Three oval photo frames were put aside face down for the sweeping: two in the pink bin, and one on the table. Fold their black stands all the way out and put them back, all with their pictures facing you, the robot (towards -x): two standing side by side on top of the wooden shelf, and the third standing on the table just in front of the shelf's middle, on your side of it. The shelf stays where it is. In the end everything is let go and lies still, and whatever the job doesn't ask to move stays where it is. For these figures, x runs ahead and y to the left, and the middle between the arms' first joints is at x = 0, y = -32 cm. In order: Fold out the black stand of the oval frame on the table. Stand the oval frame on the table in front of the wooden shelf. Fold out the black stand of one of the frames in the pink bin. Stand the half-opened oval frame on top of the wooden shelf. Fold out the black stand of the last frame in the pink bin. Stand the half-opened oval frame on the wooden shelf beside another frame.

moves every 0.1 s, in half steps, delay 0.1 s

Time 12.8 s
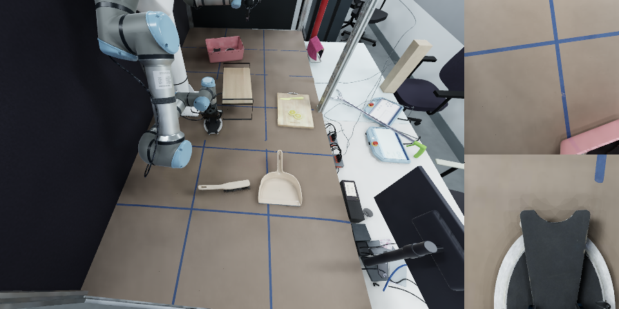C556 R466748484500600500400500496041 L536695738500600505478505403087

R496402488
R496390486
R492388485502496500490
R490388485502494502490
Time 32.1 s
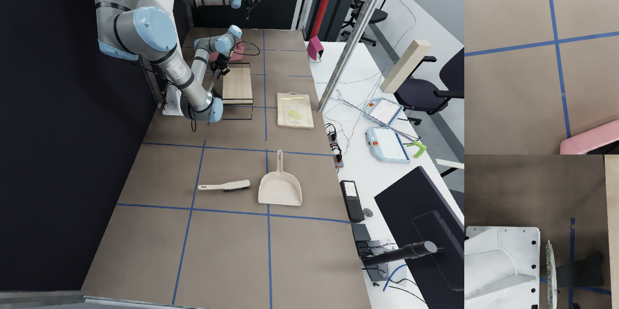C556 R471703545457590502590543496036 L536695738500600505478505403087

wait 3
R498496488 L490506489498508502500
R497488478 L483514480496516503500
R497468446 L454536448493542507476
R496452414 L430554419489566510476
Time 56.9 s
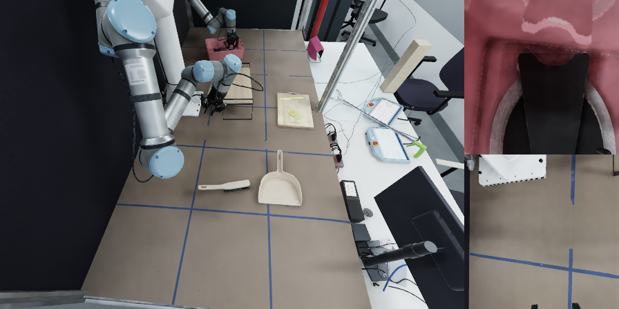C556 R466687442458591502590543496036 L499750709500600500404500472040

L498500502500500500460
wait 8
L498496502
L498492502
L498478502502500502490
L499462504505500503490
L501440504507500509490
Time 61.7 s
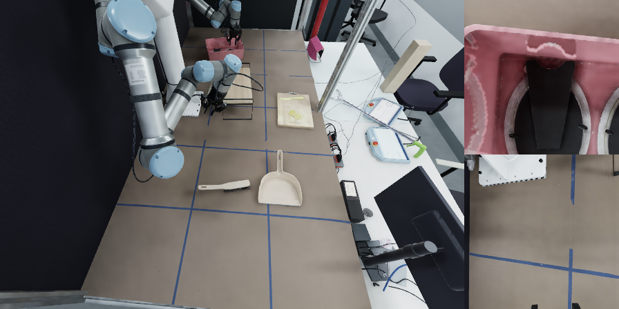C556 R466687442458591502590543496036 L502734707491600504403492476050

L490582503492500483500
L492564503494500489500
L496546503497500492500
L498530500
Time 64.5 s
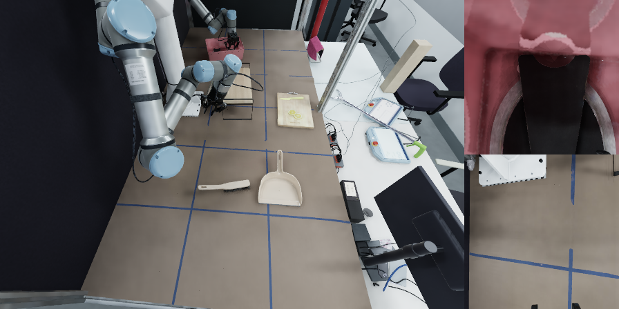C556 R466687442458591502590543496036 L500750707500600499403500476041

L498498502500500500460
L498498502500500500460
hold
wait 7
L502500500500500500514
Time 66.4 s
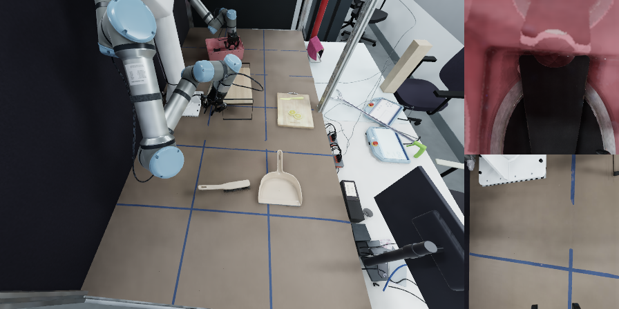C556 R466687442458591502590543496036 L500749707500600500403500476050

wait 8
L500502500
hold
hold
hold
hold
hold
hold
L500500500500500500460
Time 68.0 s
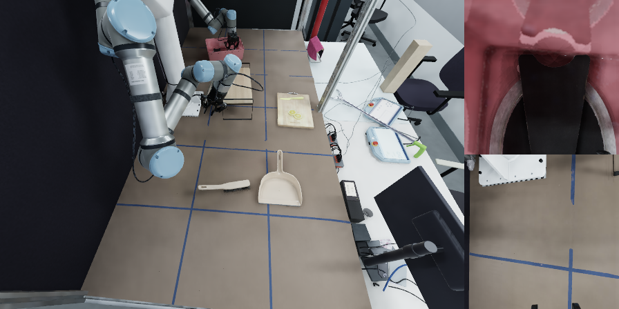C556 R466687442458591502590543496036 L500750708500600499403500476045

L500500500500500500460
L500500500500500500460
hold
L500500500500500500460
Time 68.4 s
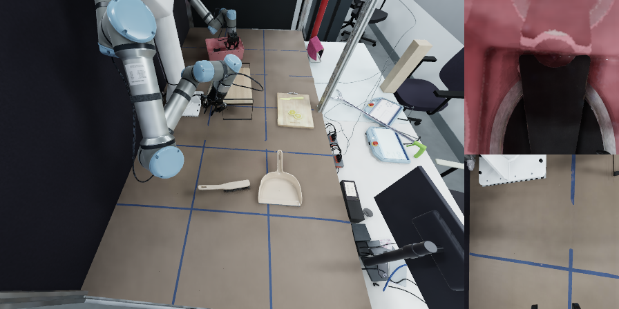C556 R466687442458591502590543496036 L500750707500600499403500476041

L500500500500500500460
L500500500500500500460
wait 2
L500498502496500499490
L500496502490500497490
L499496504485500496490
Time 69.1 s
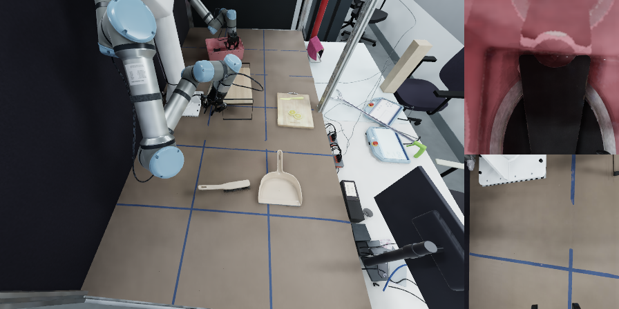C556 R466687442458591502590543496036 L500750707500600499403500476041

L499494506477500495490
L497494508473500494490
L497492510467500492490
L497492510464500491490
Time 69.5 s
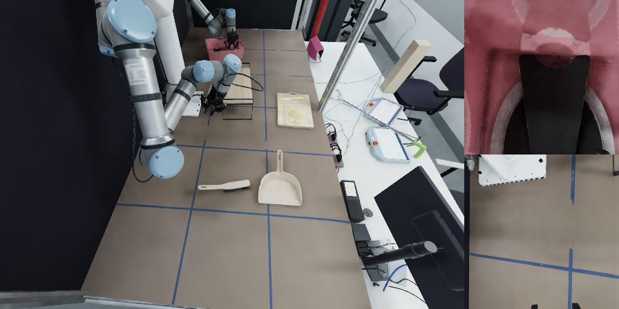C556 R466687442458591502590543496036 L500749708502599490403500476041

L497492510464500491490
L497494510467500492490
L497494508471500494490
L499494506475500495490
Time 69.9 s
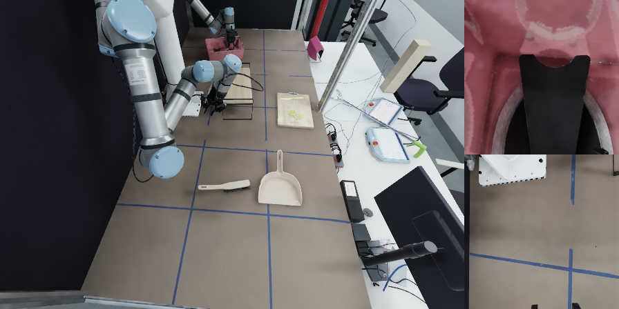C556 R466687442458591502590543496036 L500748709506597476403500476041

L499496506483500496490
L499498504490500497490
L500498502494500499514
L500498500496500499512
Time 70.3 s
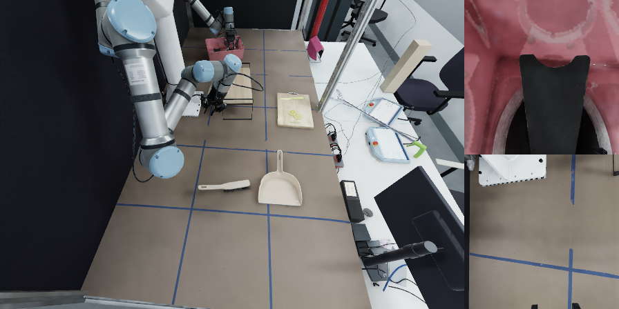C556 R466687442458591502590543496036 L500748709508594468403500476041

L500500500498498500511
L500500500500498500511
L502500500500500500507
hold
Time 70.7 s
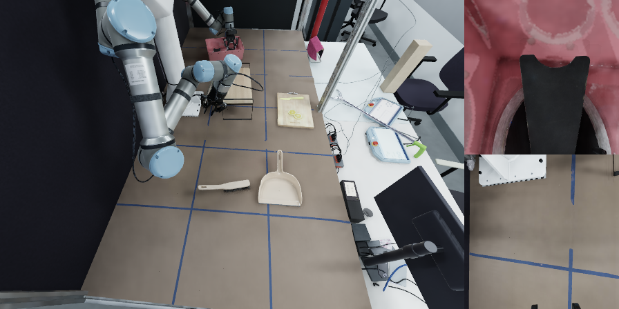C556 R466687442458591502590543496036 L500748710508594466403500476052

hold
hold
hold
hold
hold
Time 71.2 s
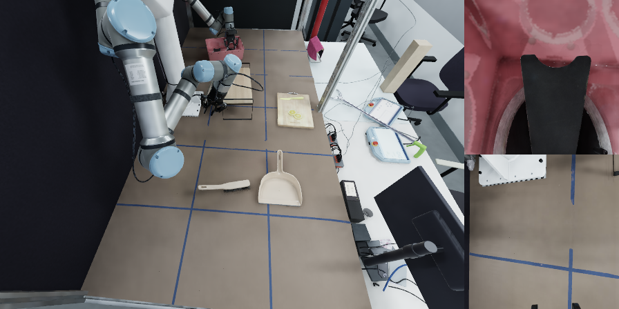C556 R466687442458591502590543496036 L500748710508594467403500476052

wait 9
L500500500504500499500
L500502500506500501500
L500504500515500504500
L496506503521500505500
L496506503527500506500
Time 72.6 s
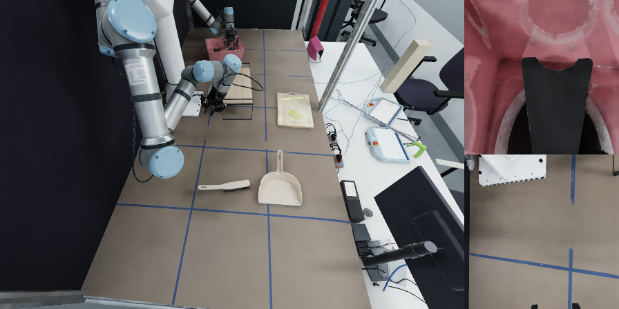C556 R466687442458591502590543496036 L500748709508595469403500476052

L496506503529500508500
L496504503525500507500
L496504503521500505500
L496502503515500504500
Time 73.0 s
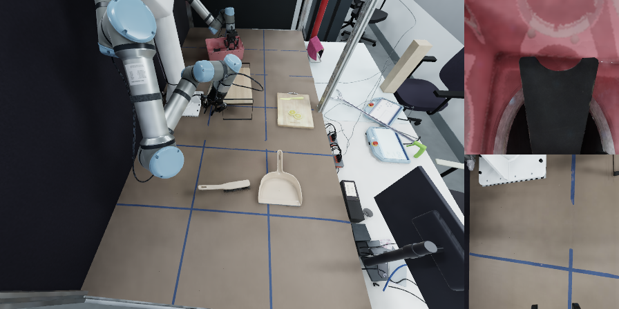C556 R466687442458591502590543496036 L500749709505598479403500476052

L497502505510500503500
L497502505506500501500
L497502505
L496502503
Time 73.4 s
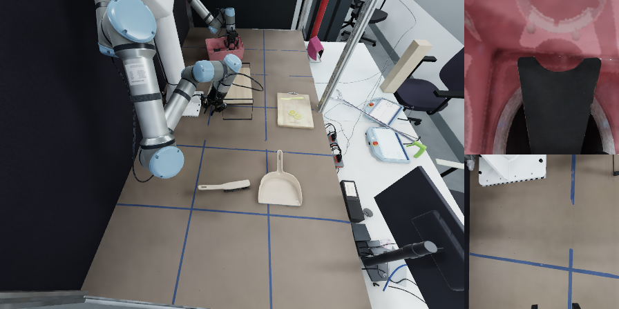C556 R466687442458591502590543496036 L500749709504599484403500476052

hold
hold
hold
hold
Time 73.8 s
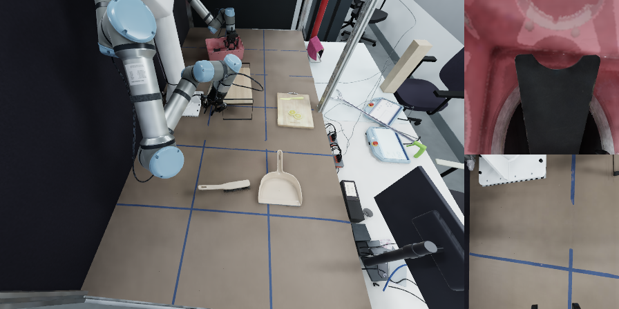C556 R466687442458591502590543496036 L500749709504599485403500476052

hold
hold
hold
L502500500500500500460
L502500500500500500460
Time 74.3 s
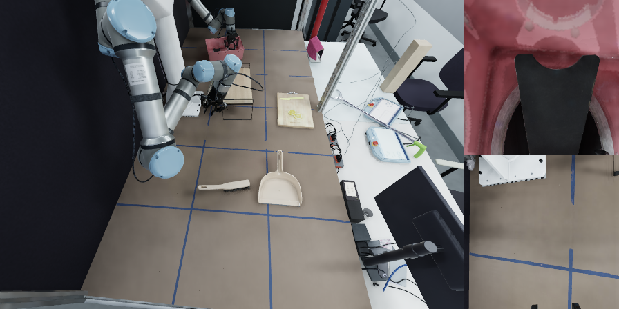C556 R466687442458591502590543496036 L500749709504599485403500476052

L502498500500500500460
hold
L502500500500500500460
L502500500500500500460
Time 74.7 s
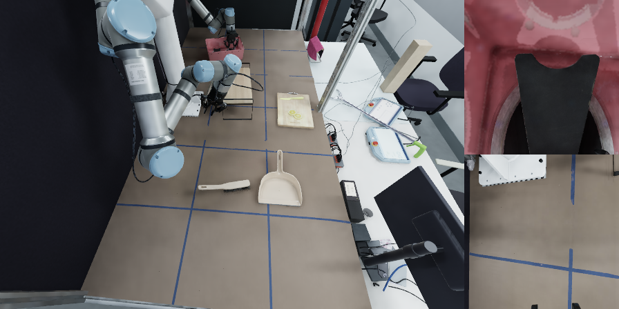C556 R466687442458591502590543496036 L500749709504599485403500476041

L502500498500500500460
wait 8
L498498500502500502490
L498494500
L498488500510500503490
L498482502515500504490
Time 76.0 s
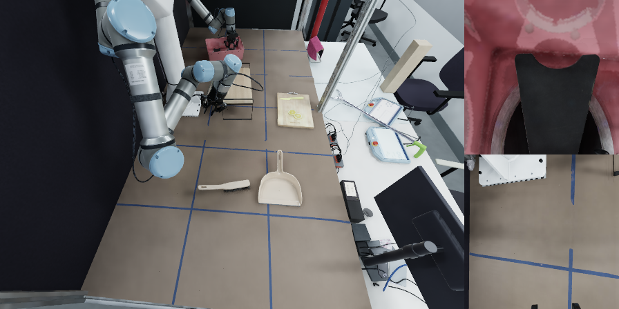C556 R466687442458591502590543496036 L500749709504599486403500476041

L499476504521500505490
L499474504525500507490
L499476504523500505490
L499480504519500505490
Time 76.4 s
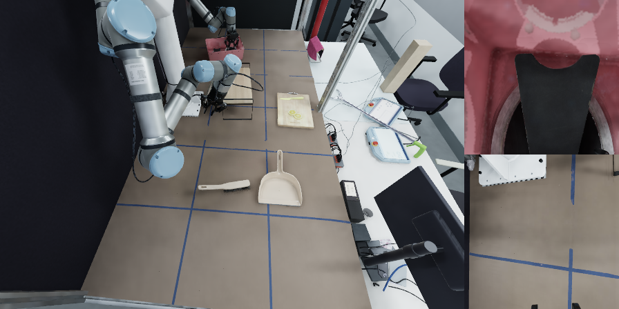C556 R466687442458591502590543496036 L500746709502600493403500476041

L499486504512500502490
L499492504508500503490
L499496504
L499498504
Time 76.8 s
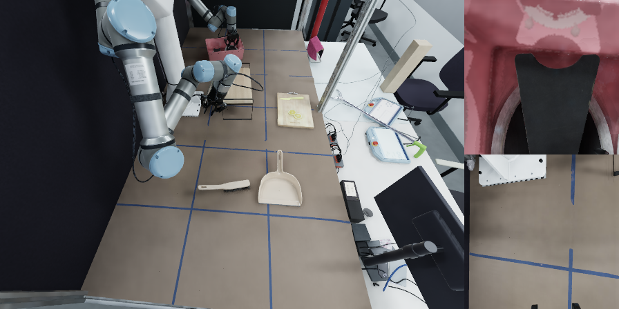C556 R466687442458591502590543496036 L500744709500600499403500476041

L499498504
hold
hold
hold
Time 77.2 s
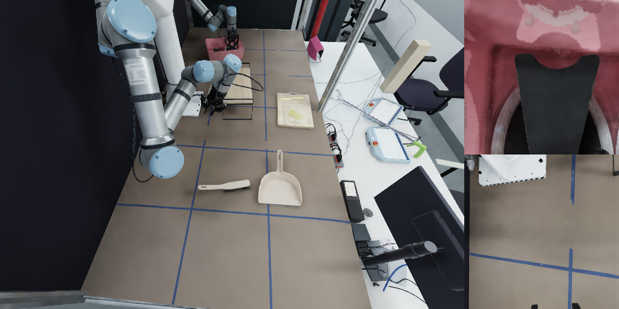C556 R466687442458591502590543496036 L500744709499600500403500476041

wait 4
L500498498502500500490
L500496500504500501490
L500486500512498502490
L500478500519500503490
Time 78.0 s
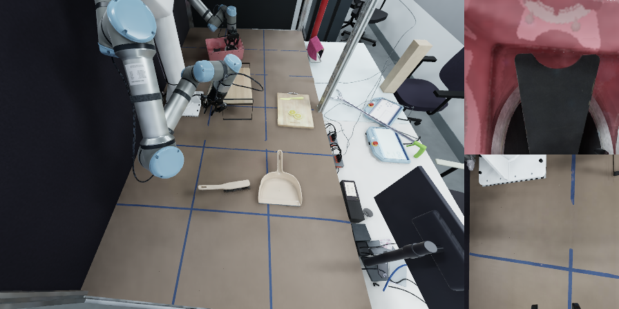C556 R466687442458591502590543496036 L500744709500600501403500476041

L500472500525500507490
L498466500529500506490
L498464500531500508490
L498462500531500508490
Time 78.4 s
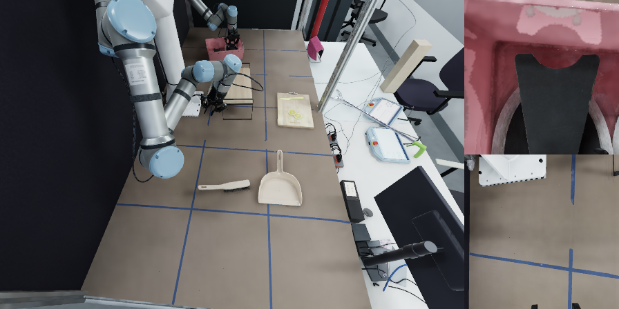C556 R466687442458591502590543496036 L500741709498599510403500476041

L498468498525500507490
L500474498521500505490
L501482496513502504490
L501490496508502503490
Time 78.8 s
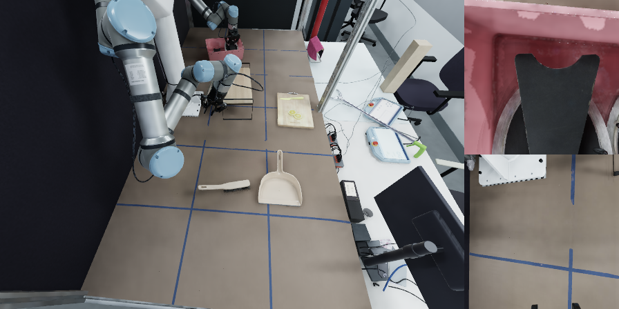C556 R466687442458591502590543496036 L500737710495597522403500475041

L501494496
L501498496
L501500496
L501500496
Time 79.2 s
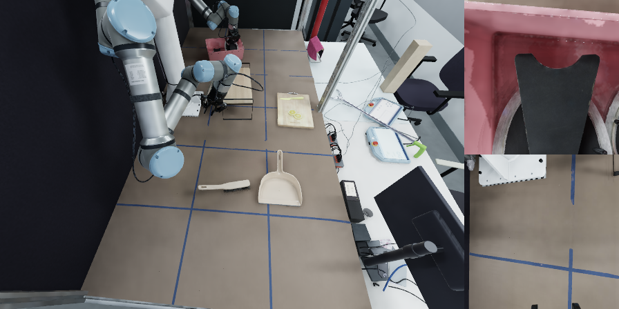C556 R466687442458591502590543496036 L500736710494597524403500476041

hold
hold
hold
hold
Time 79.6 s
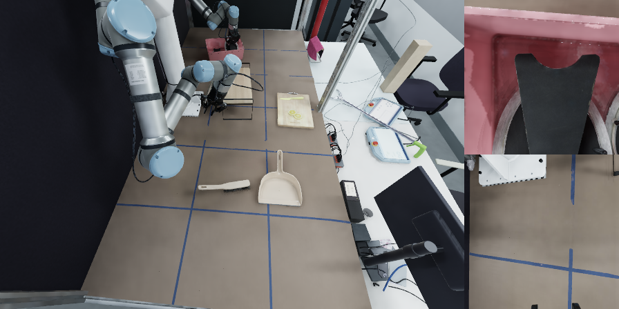C556 R466687442458591502590543496036 L500736709494597525403500476041

hold
L500494500
L500486500502500500490
L500466502506500501490
L499448504508498501490
L499426506512498502490
L499408504515498504490
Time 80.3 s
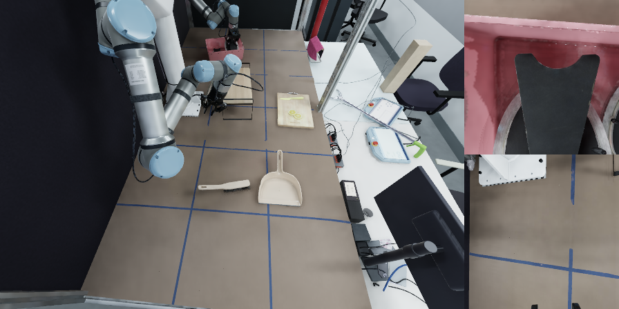C556 R466687442458591502590543496036 L500733709494596526403500477041

L503396504515496504490
L505390503513496504490
L512380496513488504490
L519372489510482503490
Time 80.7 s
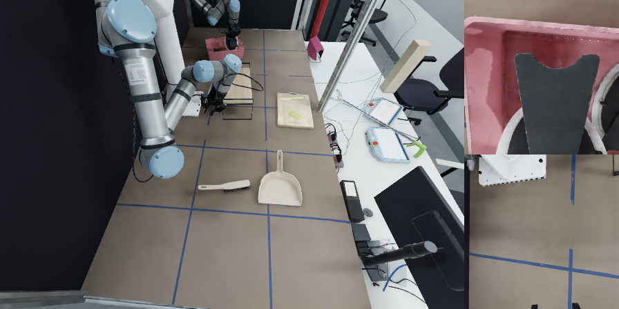C556 R466687442458591502590543496036 L500721709492595531403500475041

L529366478511468505490
L538360467511456505490
L543362444511442505490
L544366425509432505490
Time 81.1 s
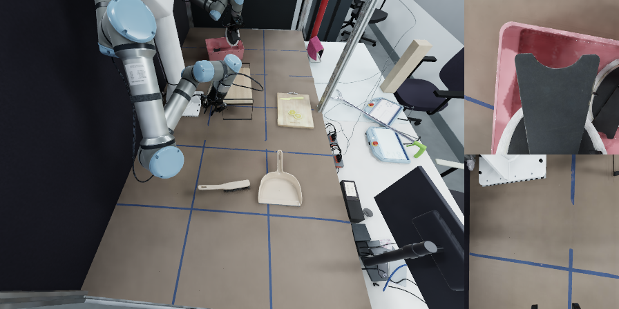C556 R466687442458591502590543496036 L504705707486593535407500464041

L539380390509428507490
L533396362509424507490
L523414331509424509490
L518426308510424511490
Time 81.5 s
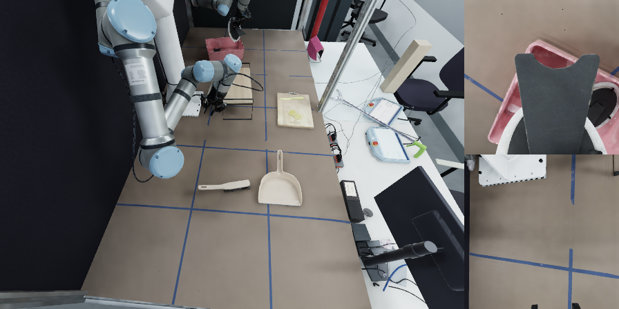C556 R466687442458591502590543496036 L509691694474591532421499439041

L512436294510426513490
L511442285508426513490
L509448285508428513490
L507450287508430511490
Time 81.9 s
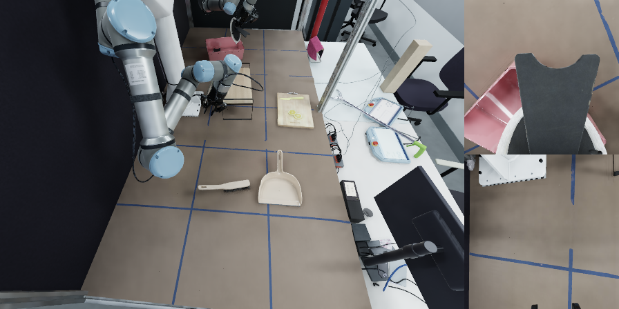C556 R466687442458591502590543496036 L511683670461589525443499418041

L501456286508436511490
L494460283507442509490
L481468278505454507490
L471476276505464505490
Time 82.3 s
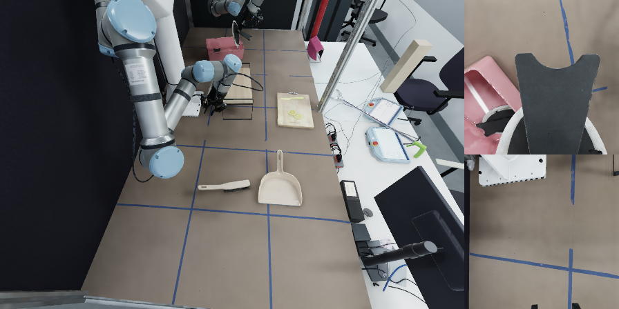C556 R466687442458591502590543496036 L512678644452586516468499405041

L461482275503472504490
L453488274503478504490
L448490273500482502490
L446492273500484502490
